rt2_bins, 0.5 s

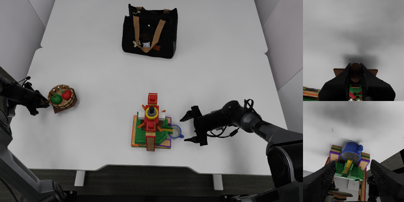R 261 -136 75, 2 57 -82, -97 -20 -16, 71. L 360 444 66, 15 -31 -94, 90 44 0, 15. Camera -3 -9 848, 44 1 -90, 3 -100 0

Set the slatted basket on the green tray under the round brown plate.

0 130 131 133 103 97 159 95 112 84 139 128 128 106 255
